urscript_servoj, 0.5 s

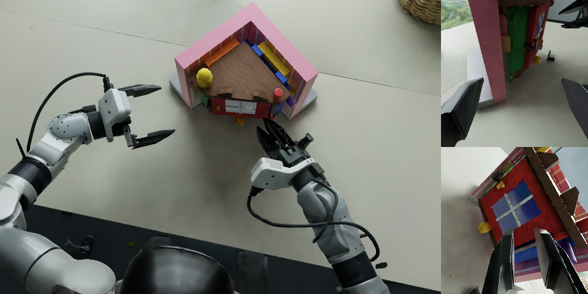R joints -19 -50 26 -18 -3 1 17, 333 -58 138, 70 69 -18, 53 -33 78, 19. L joints -45 73 -67 14 -76 -23 -44, 334 128 121, 49 -85 -19, -87 -50 0, 82. Camera 77 -32 936, 25 5 -97, 20 -98 0
servoj([-0.3349, -0.8695, 0.4510, -0.3195, -0.0499, 0.0113, 0.2932]) # right
rq_move(196) # right
servoj([-0.7890, 1.2814, -1.1707, 0.2474, -1.3191, -0.4086, -0.7689]) # left
rq_move(4) # left

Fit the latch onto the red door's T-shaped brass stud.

servoj([-0.4617, -1.0204, 0.5302, -0.2262, -0.2090, -0.1396, 0.4421]) # right
rq_move(194) # right
rq_move(1) # left
